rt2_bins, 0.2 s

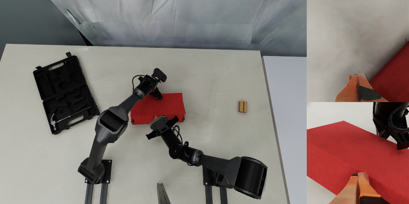R 244 11 134, 69 41 -59, 55 -83 7, 0. L 419 38 49, 12 -6 -99, -70 -72 -4, 0. Camera 60 22 971, 31 0 -95, 2 -100 0

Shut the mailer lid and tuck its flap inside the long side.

0 130 128 124 128 128 128 255 128 128 128 128 128 128 255
